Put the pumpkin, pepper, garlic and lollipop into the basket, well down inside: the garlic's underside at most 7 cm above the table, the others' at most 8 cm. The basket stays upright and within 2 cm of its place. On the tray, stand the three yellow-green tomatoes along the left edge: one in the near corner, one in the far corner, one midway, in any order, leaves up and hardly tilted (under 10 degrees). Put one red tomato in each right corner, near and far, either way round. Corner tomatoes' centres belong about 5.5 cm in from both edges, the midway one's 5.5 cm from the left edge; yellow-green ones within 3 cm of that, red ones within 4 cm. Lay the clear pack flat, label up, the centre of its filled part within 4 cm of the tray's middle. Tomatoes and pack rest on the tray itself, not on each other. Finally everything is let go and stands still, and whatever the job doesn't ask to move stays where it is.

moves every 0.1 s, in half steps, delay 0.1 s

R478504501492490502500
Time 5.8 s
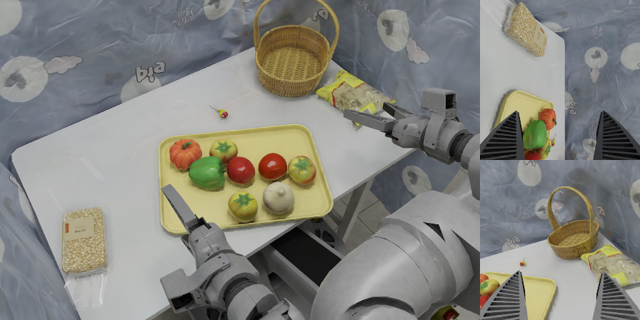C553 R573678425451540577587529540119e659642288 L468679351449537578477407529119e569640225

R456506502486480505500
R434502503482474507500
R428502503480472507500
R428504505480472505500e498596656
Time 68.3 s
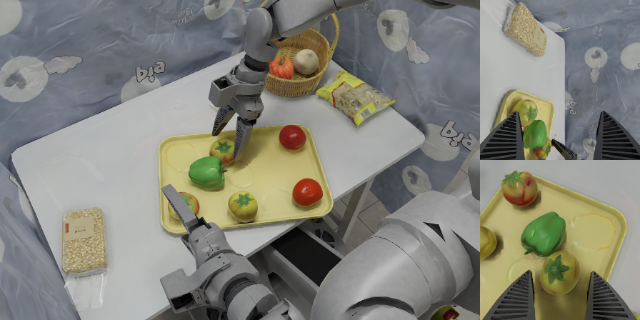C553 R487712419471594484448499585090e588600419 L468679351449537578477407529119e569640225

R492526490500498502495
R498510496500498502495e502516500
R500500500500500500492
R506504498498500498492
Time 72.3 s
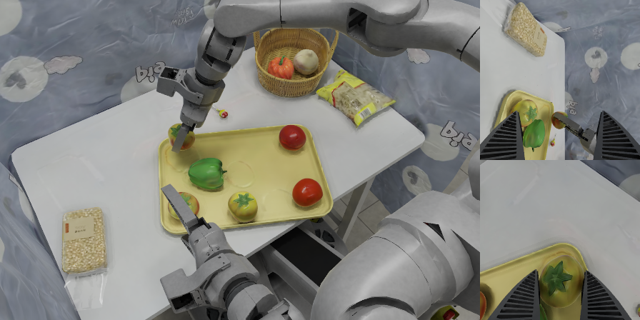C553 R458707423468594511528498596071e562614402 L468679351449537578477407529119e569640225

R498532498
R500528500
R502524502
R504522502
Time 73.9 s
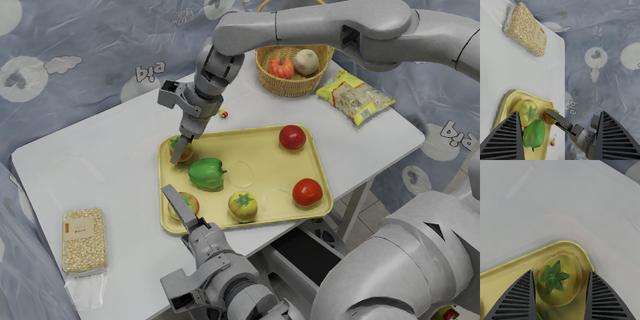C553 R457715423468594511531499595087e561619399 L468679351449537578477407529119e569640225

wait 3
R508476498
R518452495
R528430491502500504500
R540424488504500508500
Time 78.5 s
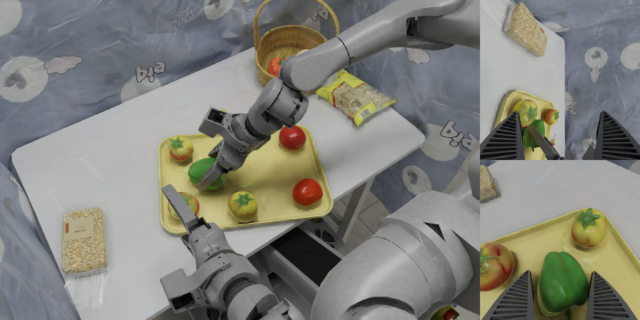C553 R475715404453587516531499595091e593623418 L468679351449537578477407529119e569640225

R504506498500500500492
R504506498500500500492
R504504498500500500492
R502504500500500500492
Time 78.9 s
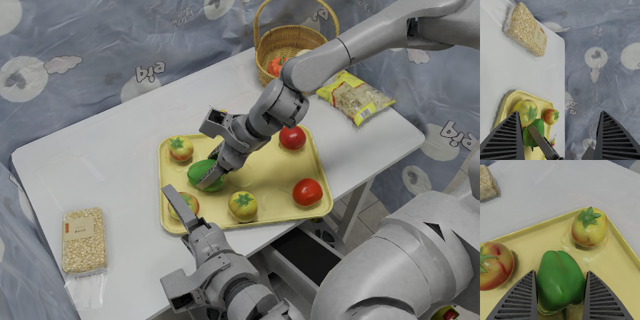C553 R475716404453587516531500595078e593623418 L468679351449537578477407529119e569640225

R502502500500500500492
R502502500500500500492
R502502500500500500492
R502502500500500500495
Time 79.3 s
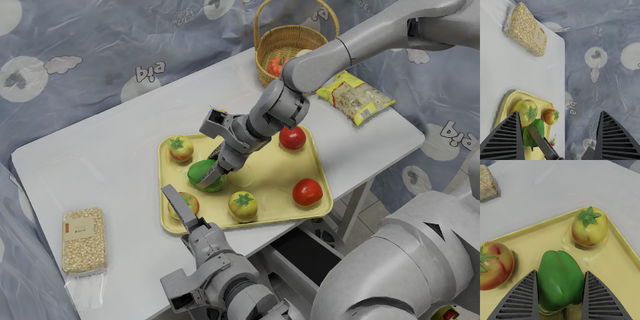C553 R475716404453587516531500595074e594623418 L468679351449537578477407529119e569640225

R502502500500500500506
R500486500e496484504
R500470500e496474506
R500454508
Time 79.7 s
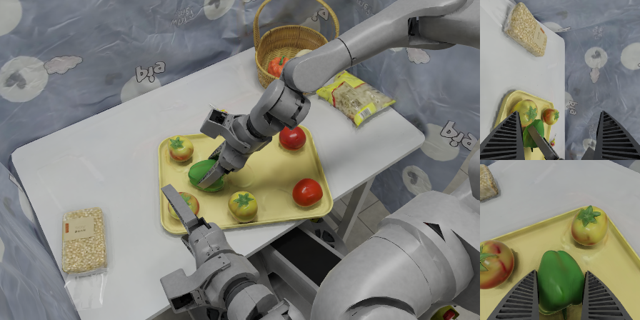C553 R476715403453587515531500595074e594622418 L468679351449537578477407529119e569640225

R503448516
R499462514
R496480508
R496488504
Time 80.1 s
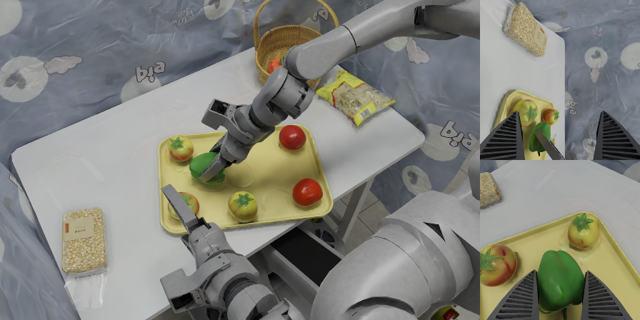C553 R477710405453587516531500595074e595618420 L468679351449537578477407529119e569640225

R494488502
R494490502
R494490502
R496492502
R498494502
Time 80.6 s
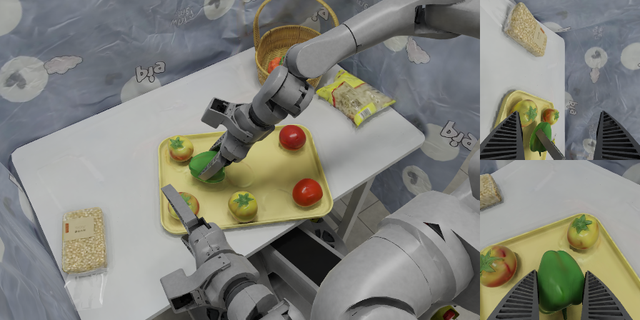C553 R476709405453587516531500595074e595618420 L468679351449537578477407529119e569640225

R498498500
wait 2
R509490518502506500500
R520482537504510502500
R524476551504512504500
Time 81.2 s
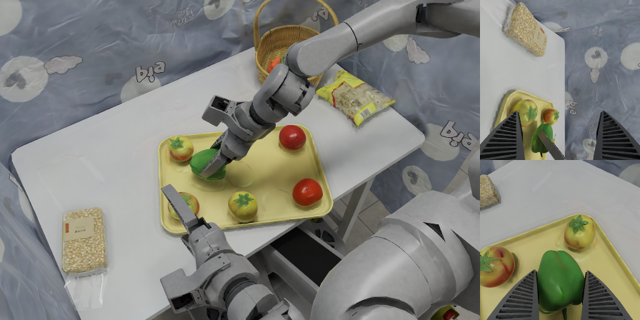C553 R478707407454587518533499594074e596617420 L468679351449537578477407529119e569640225

R528476559504516504500
R531476563506518504500
R531478563506516506500
R530480561506516506500
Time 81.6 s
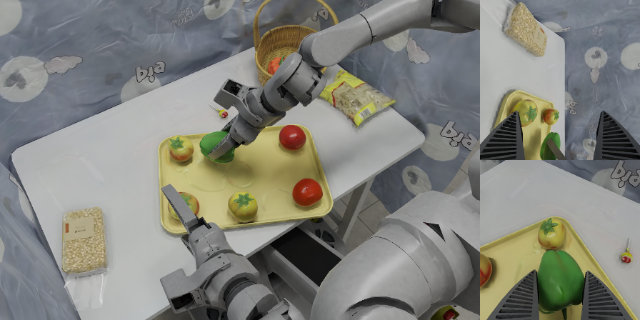C553 R484703419454585526543496590074e603616422 L468679351449537578477407529119e569640225

R531482565506518504500e534482505
R531484565506516504500e530480505
R531482565506516504500
R535484565508518502500
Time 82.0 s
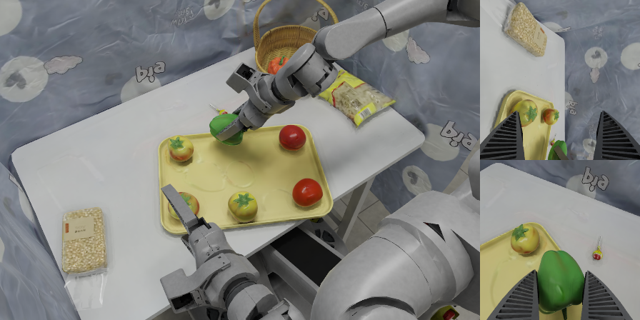C553 R490699431455582534553494585074e610613423 L468679351449537578477407529119e569640225

R535486565508518502500
R534488561506516504500
R537490563506516504500
R537490565506518502500e522480501
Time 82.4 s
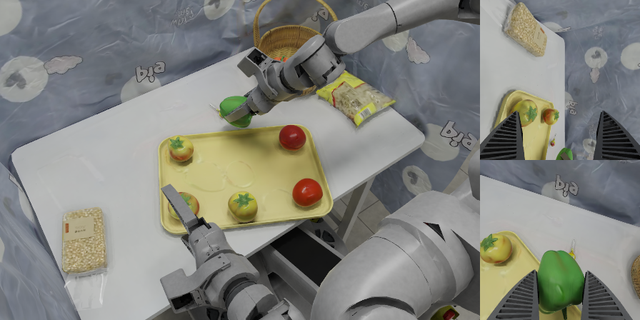C553 R496696444458580543563491577074e616612423 L468679351449537578477407529119e569640225

R535490563506518502500e516476501
R529478567508518504500
R533484569508518502500
R537490567506518502500
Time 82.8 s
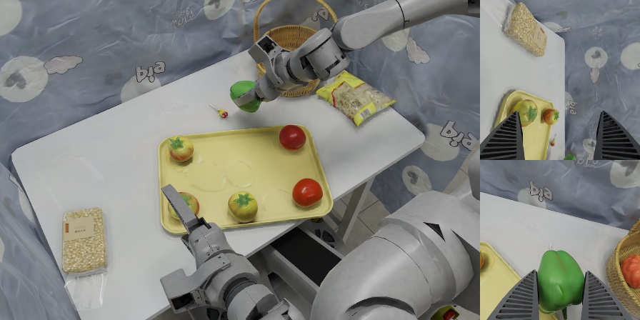C553 R503693456463577552571488569074e619610423 L468679351449537578477407529119e569640225

R537490567506518502500
R537490569508518502500e510484500
R537490569508518502500e506482502
R531480569508518502500
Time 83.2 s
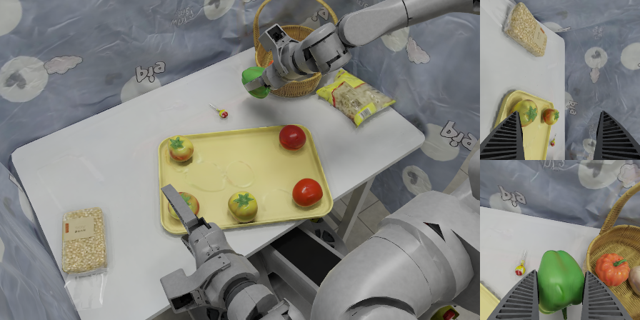C553 R510692468469574559579486559074e622609422 L468679351449537578477407529119e569640225

R533486567508518502500
R537494565506518500500
R539496564506518500500
R539496564506518500500e498486502
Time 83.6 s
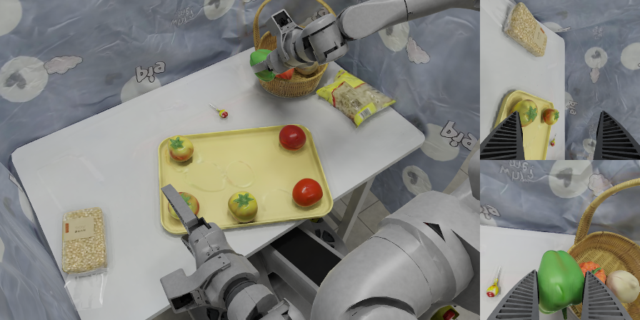C553 R516688481476571566586484549074e622607422 L468679351449537578477407529119e569640225

R539498564506518500500e494484502
R529488567508516502500
R531492565508516502500
R535502565508518500500
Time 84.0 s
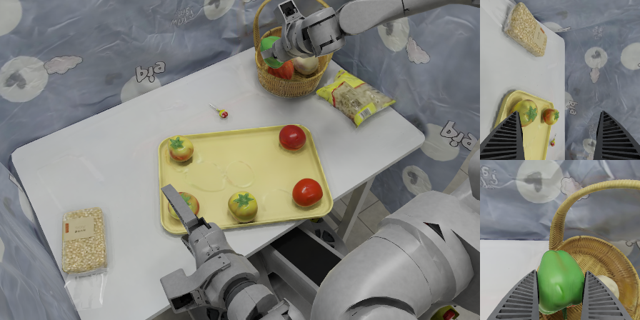C553 R523687494484568572591482537074e621606423 L468679351449537578477407529119e569640225

R537508565506518500500e480494503
R529512563508518500500
R524520561508518500500
R524542553506516500500
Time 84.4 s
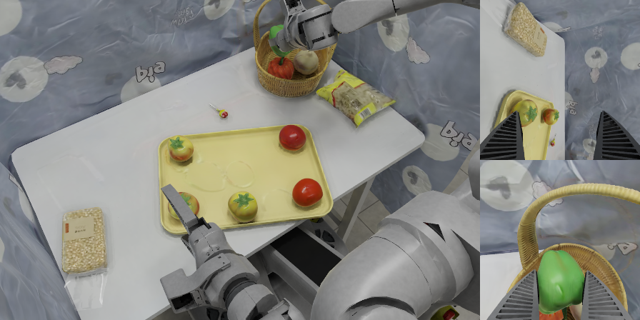C553 R530688507493564577595481524074e617606423 L468679351449537578477407529119e569640225

R522552549506516500500
R514554541504514500500e450522498
R503550530502510500500e452514496
R497530528504506500500
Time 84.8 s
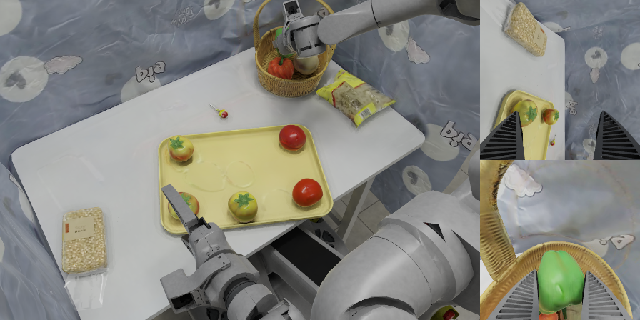C553 R534697517502562579597480513074e610611423 L468679351449537578477407529119e569640225

R499522514
R504526510
R502528510e482502499
R504528510e480498499
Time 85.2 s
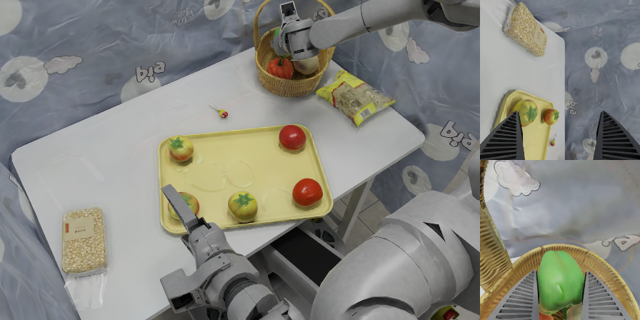C553 R534701520504561579597480511074e605614422 L468679351449537578477407529119e569640225

R494508512
R496504512
R502512510
R504518506
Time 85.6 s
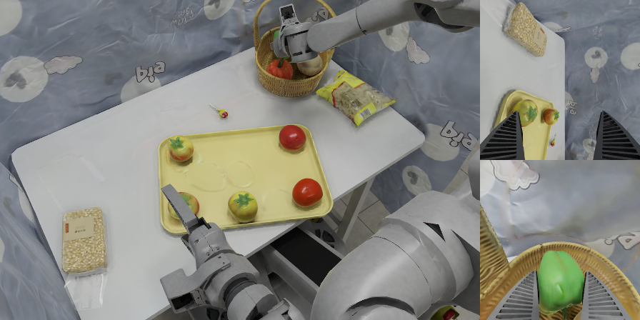C553 R533703522504560580597480511074e602614422 L468679351449537578477407529119e569640225

R504518506e484498499
R504518506e484494499
R494498508502500500517
R496494506502500500517
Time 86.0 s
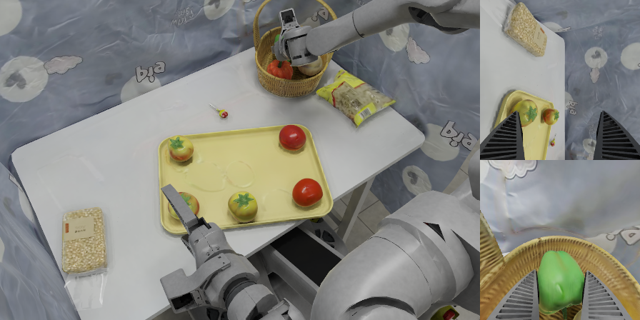C553 R534707522504561579597479511077e601614421 L468679351449537578477407529119e569640225

R502498504502500500511
R504500504
R504500504
hold
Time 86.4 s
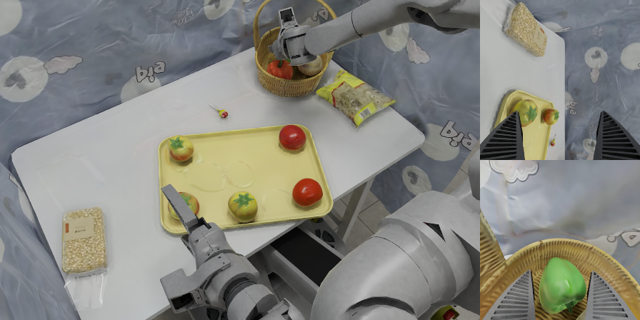C553 R534706523504561579597480510090e600614421 L468679351449537578477407529119e569640225

hold
hold
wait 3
R497482486
R497462472
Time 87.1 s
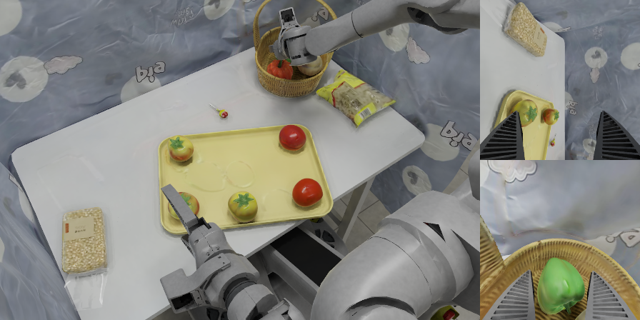C553 R534706522504561579597479511090e601612422 L468679351449537578477407529119e569640225

R492452462498498500495
R486452455494496500495
R480458449490492500492e510432506
R478466443486490501492e508430502
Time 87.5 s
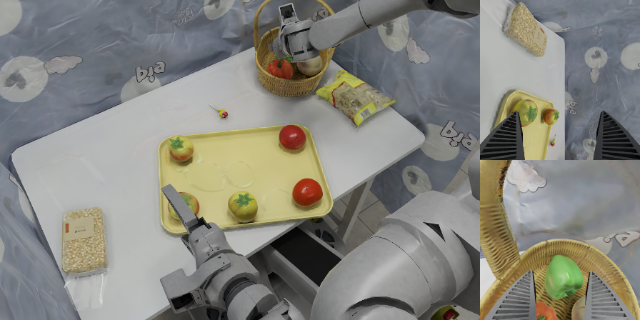C553 R533699514503563578597479513083e604605423 L468679351449537578477407529119e569640225

R466462441488488500492
R468468441486488501492
R472478439484490501492
R464478439484490501492e494450494
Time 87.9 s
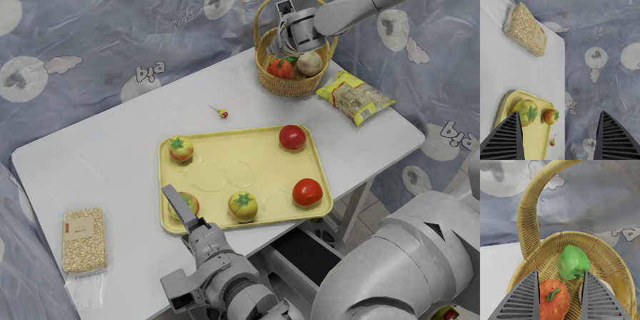C553 R528694502498570571596481522069e605594423 L468679351449537578477407529119e569640225

R459486438484488501492e486452493
R454486442486488501492
R456498442486488499492
R452504440486488501495
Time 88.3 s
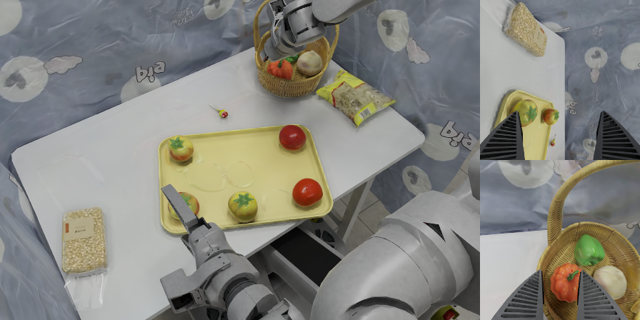C553 R520692491493578563594484531056e604587422 L468679351449537578477407529119e569640225

R452508444484490501500
R450512446484490501500
R450518448484490501500
R452526446484490499500
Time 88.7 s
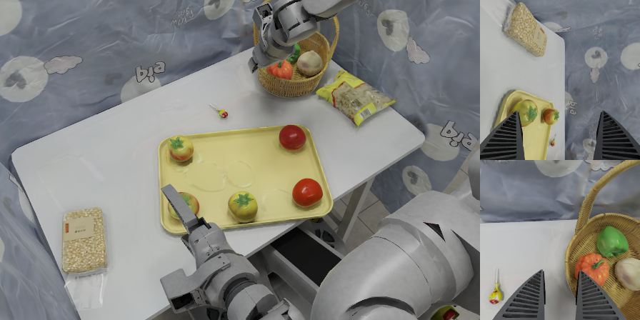C553 R511694481488584554591488539052e600587421 L468679351449537578477407529119e569640225

R452528448484490499500
R452532448482490499500
R452532448482490499500
R450532448482492499500
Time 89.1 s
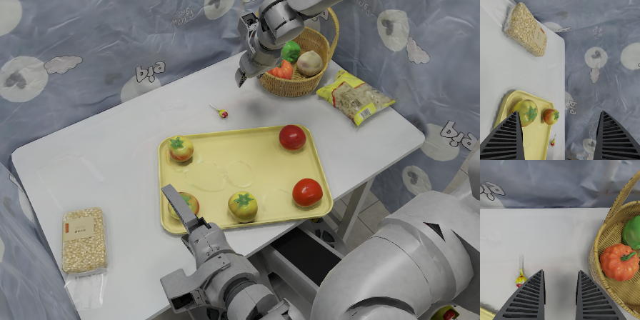C553 R501699472485589543588492546052e594590421 L468679351449537578477407529119e569640225

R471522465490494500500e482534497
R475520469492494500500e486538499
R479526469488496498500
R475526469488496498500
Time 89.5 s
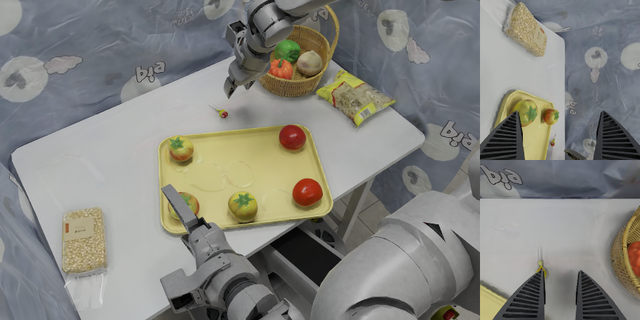C553 R494703465484592536586496550052e589596420 L468679351449537578477407529119e569640225

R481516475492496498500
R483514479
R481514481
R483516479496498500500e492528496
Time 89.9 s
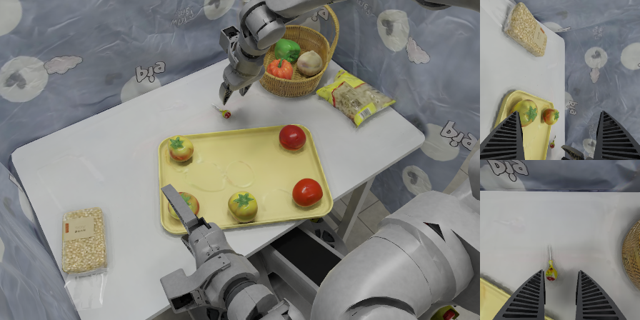C553 R491706463484593532585497552052e585600418 L468679351449537578477407529119e569640225

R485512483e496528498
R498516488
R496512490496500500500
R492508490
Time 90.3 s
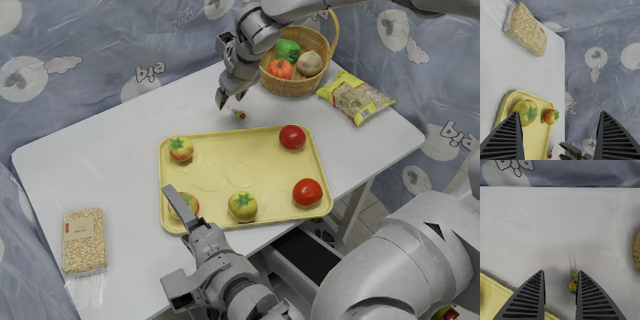C553 R489708460484594531585498552052e583603418 L468679351449537578477407529119e569640225

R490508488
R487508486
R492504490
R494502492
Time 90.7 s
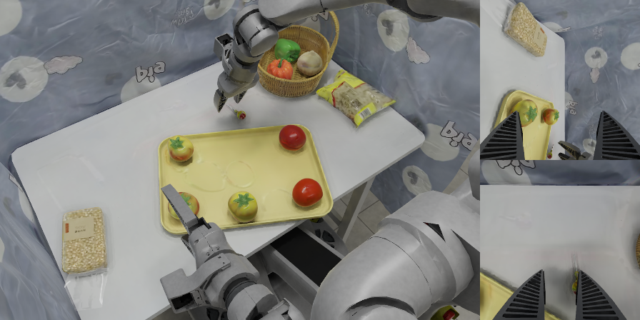C553 R488710460484594530585498552052e582605417 L468679351449537578477407529119e569640225

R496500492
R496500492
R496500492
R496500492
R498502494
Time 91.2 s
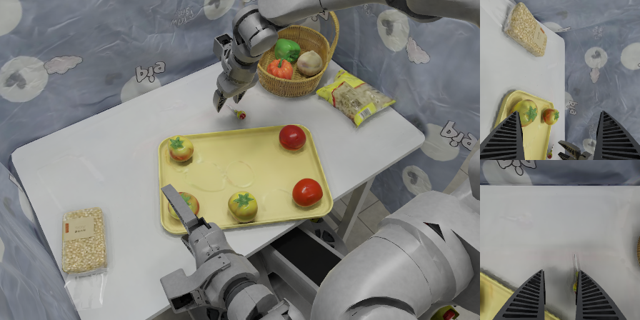C553 R487710459483594530585498552052e582605417 L468679351449537578477407529119e569640225

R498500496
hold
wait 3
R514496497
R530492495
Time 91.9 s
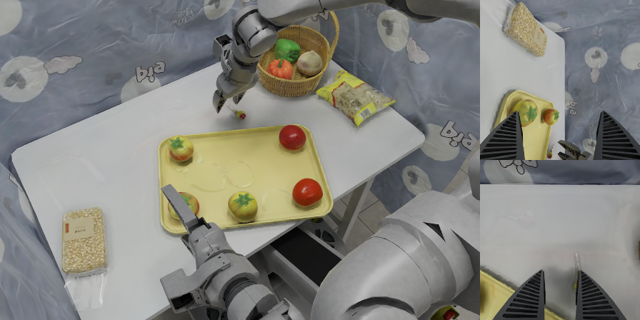C553 R487710458483594529585499553052e583604417 L468679351449537578477407529119e569640225

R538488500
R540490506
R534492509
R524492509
